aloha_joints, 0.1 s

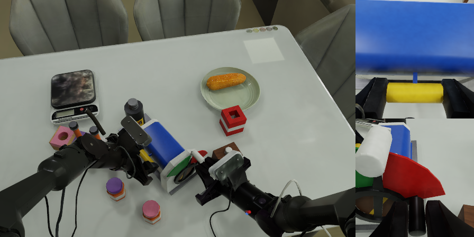R joints 25 98 -21 -1 -49 2, 321 -112 81, 79 45 -41, 49 -87 -1, 15. L joints -27 109 -66 -51 29 77, 373 32 72, 30 -54 -79, -87 -49 0, 48. Camera 13 7 743, 57 -9 -82, -16 -99 0
[-0.466, 1.901, -1.153, -0.893, 0.501, 1.343, 0.49, 0.444, 1.705, -0.362, -0.012, -0.854, 0.032, 0.15]

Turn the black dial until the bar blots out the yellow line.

[-0.470, 1.908, -1.161, -0.857, 0.512, 1.304, 0.37, 0.432, 1.798, -0.339, -0.021, -0.960, 0.029, 0.08]
